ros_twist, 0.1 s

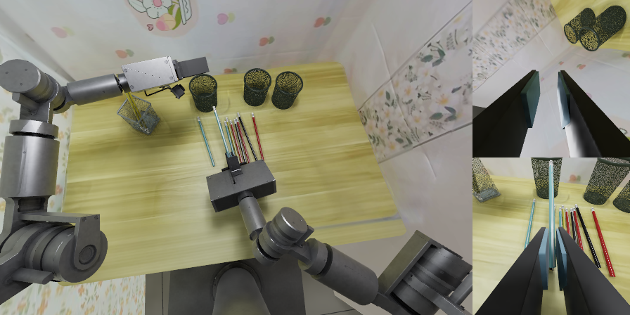R 424 22 76, 79 21 -58, 29 -96 4, 7. L 582 88 262, 39 -91 -14, 53 35 -78, 19. Camera 251 28 640, 30 -4 -95, -2 -100 3

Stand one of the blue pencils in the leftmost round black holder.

right_twist: {linear: {x: 0.083, y: -0.021, z: 0.117}, angular: {x: 0.07, y: -0.62, z: 0.27}}
right_gripper: {position: 0.000}
left_twist: {linear: {x: 0.000, y: 0.000, z: 0.000}, angular: {x: 0.00, y: 0.00, z: 0.00}}
left_gripper: {position: 0.019}
